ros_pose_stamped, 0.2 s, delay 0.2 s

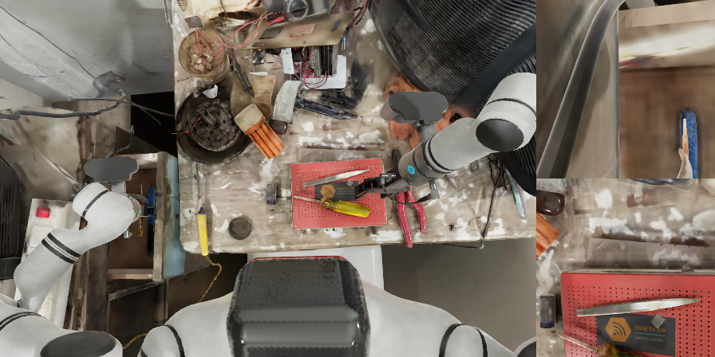R 207 -134 124, -18 33 -93, 0 -94 -34, 49. L 197 414 -3, 0 28 -96, -2 -96 -28, 10. Camera 154 -16 855, 13 12 -98, -4 -99 -13
right_pose: {position: {x: 0.2071, y: -0.1336, z: 0.1245}, orientation: {x: -0.981, y: -0.016, z: 0.088, w: 0.172}}
right_gripper: {position: 0.0493}
left_pose: {position: {x: 0.1967, y: 0.4141, z: -0.0034}, orientation: {x: -0.990, y: 0.009, z: -0.001, w: 0.141}}
left_gripper: {position: 0.0100}

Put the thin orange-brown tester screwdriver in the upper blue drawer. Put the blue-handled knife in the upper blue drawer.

right_pose: {position: {x: 0.2119, y: -0.2156, z: 0.1120}, orientation: {x: -0.997, y: -0.069, z: 0.006, w: 0.041}}
right_gripper: {position: 0.0500}
left_pose: {position: {x: 0.1981, y: 0.4384, z: -0.0394}, orientation: {x: -0.975, y: 0.012, z: -0.001, w: 0.220}}
left_gripper: {position: 0.0000}
